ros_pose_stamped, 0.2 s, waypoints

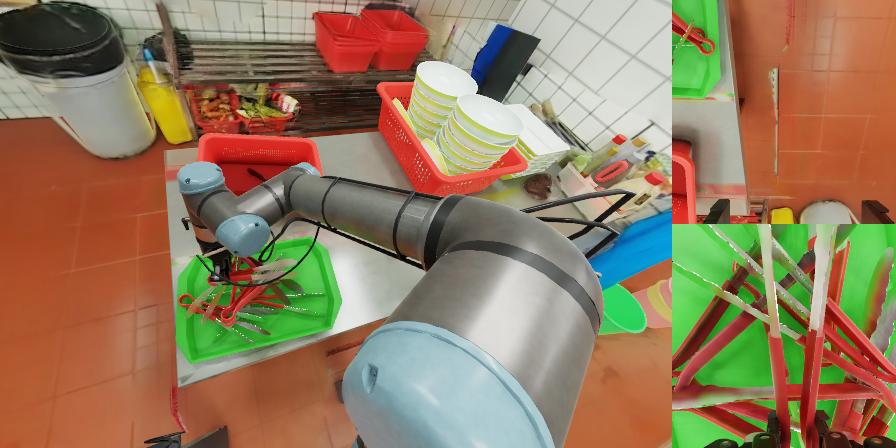R 378 76 87, -23 5 -97, -95 23 23, 23. L 373 362 435, 47 0 -88, -1 100 -1, 87. Camera 82 0 776, 47 -31 -83, -32 -93 17
right_pose: {position: {x: 0.3782, y: 0.0764, z: 0.0869}, orientation: {x: 0.615, y: -0.780, z: -0.090, w: 0.076}}
right_gripper: {position: 0.0234}
left_pose: {position: {x: 0.3734, y: 0.3622, z: 0.4347}, orientation: {x: -0.007, y: 0.970, z: -0.001, w: 0.244}}
left_gripper: {position: 0.0874}

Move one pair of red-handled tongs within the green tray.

right_pose: {position: {x: 0.3781, y: 0.0771, z: 0.1213}, orientation: {x: 0.613, y: -0.781, z: -0.091, w: 0.072}}
right_gripper: {position: 0.0001}
